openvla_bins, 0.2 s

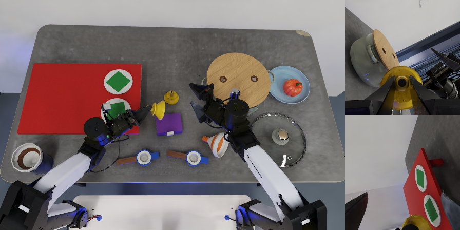R 67 -67 828, -66 -56 49, 11 58 81, 88. L -81 -21 826, 81 -52 27, 30 -1 -95, 15. Camera 993, 3 -38 -92

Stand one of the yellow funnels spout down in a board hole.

113 132 122 122 109 130 255 131 108 134 125 144 117 0
